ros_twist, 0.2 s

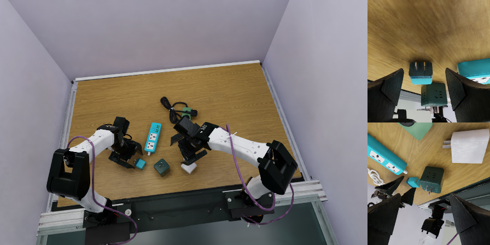R 207 -23 119, 20 28 -94, -86 -42 -31, 83. L 228 182 25, -5 -10 -99, 84 -54 1, 69. Camera -129 -28 998, 48 -3 -88, -11 -99 -2

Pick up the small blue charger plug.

right_twist: {linear: {x: 0.142, y: -0.175, z: 0.092}, angular: {x: 0.27, y: -1.10, z: -0.60}}
right_gripper: {position: 0.083}
left_twist: {linear: {x: -0.006, y: 0.003, z: -0.001}, angular: {x: 0.00, y: 0.00, z: 0.00}}
left_gripper: {position: 0.068}
